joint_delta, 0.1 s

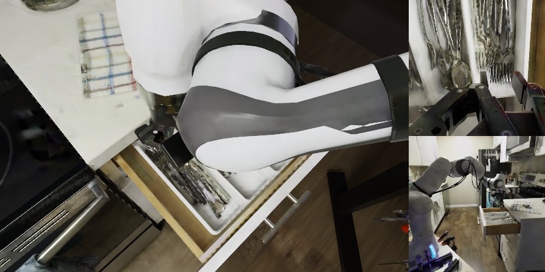R joints 0 46 -9 -77 6 127 43, 754 -87 -35, 7 -4 -100, 77 63 3, 34. Camera 685 143 429, 2 -45 -89, -100 -5 0

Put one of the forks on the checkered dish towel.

R514537488516487520521501
